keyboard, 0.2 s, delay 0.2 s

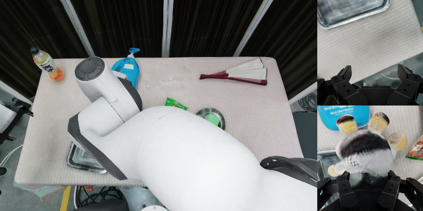R -145 713 237, 1 100 0, 95 -1 -31, 58. L -467 680 187, 0 100 0, -44 0 -90, 85. Camera 849, 1 93 36, 100 -1 0

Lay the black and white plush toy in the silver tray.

R> a14 f3 s15 q3 x40
